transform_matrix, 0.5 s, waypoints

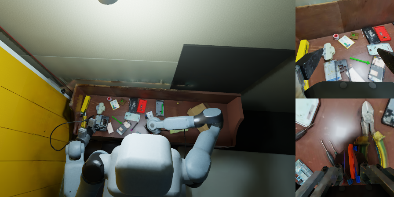R 308 -13 23, 19 8 -98, 37 -93 0, 18. L 298 341 218, 79 -20 -59, -25 -97 -2, 101. Camera 35 -7 1331, 36 2 -93, 6 -100 0
right matrix: 0.909 0.370 0.192 0.308 0.361 -0.929 0.081 -0.013 0.209 -0.004 -0.978 0.023; gripper: 0.018
left matrix: 0.563 -0.253 0.787 0.298 -0.162 -0.967 -0.195 0.341 0.810 -0.017 -0.586 0.218; gripper: 0.101

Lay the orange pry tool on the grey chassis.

right matrix: 0.909 0.369 0.194 0.310 0.360 -0.930 0.078 -0.013 0.209 -0.001 -0.978 0.012; gripper: 0.017
